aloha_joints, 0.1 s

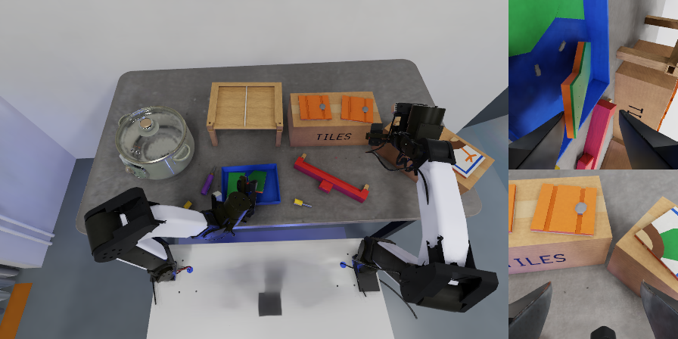R joints -12 61 61 -41 -1 -3, 318 -366 240, 70 -14 -70, -17 -99 3, 71. L joints -63 86 22 34 -28 -116, 237 25 72, 74 -45 -49, 52 -7 85, 44. Camera -117 22 862, 47 0 -88, -3 -100 -2
[-1.097, 1.508, 0.391, 0.586, -0.484, -2.021, 0.49, -0.203, 1.068, 1.065, -0.714, -0.021, -0.044, 0.81]

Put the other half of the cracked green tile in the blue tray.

[-1.157, 1.360, 0.350, 0.407, -0.535, -2.036, 0.50, -0.322, 1.380, 1.299, -0.804, -0.047, -0.105, 0.91]
